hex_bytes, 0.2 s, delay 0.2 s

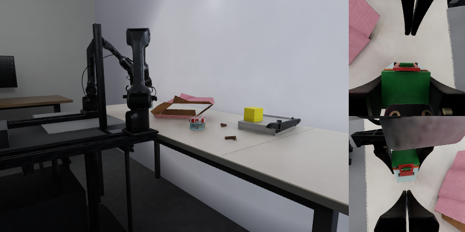R -198 195 1384, -26 64 72, 94 1 33, 0. L -228 215 1462, 10 97 -23, -91 -1 -42, 55. Camera 271, 0 18 98, 100 1 0

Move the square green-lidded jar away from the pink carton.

800800800800800800FFF75C7E07B385C7D463A84D
